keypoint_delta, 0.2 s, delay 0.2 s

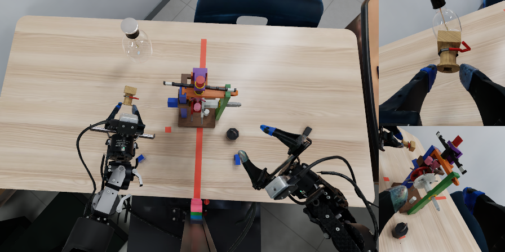R 140 535 84, -74 5 67, 49 -66 58, 74. L -173 648 201, -1 26 97, 93 36 -9, 30. Camera 762, 0 98 22, 100 0 0

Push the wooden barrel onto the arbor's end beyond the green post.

R446485485520540493444518449 L526479418525456499592464500
